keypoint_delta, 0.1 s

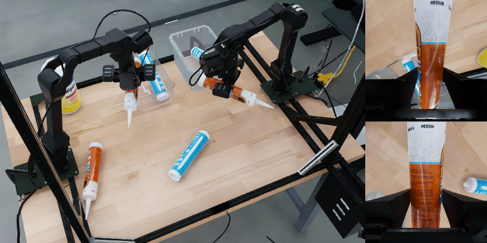R 169 1076 973, 5 100 -3, -38 -1 -92, 46. L -187 1063 999, 4 99 17, -100 4 0, 47. Camera 1225, 0 79 61, 100 0 0

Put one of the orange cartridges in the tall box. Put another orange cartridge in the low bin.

R488488531491502485497501513 L494495533516500500486500505
